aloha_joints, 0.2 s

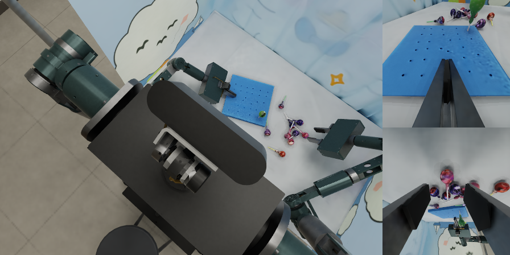R joints -75 95 114 -95 18 117 75, 469 -281 67, 0 48 -88, -100 -1 -1, 45. L joints 85 91 90 84 -55 -70 -102, 405 86 31, 33 -78 -53, -92 -39 0, 0. Camera -12 -26 1006, 18 16 -97, 65 -76 0
[1.484, 1.595, 1.571, 1.464, -0.952, -1.222, -1.782, 0.00, -1.305, 1.657, 1.983, -1.659, 0.316, 2.039, 1.316, 0.56]

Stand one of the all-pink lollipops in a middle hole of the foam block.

[1.484, 1.595, 1.571, 1.464, -0.952, -1.222, -1.782, 0.00, -1.305, 1.656, 1.982, -1.659, 0.316, 2.039, 1.317, 0.57]
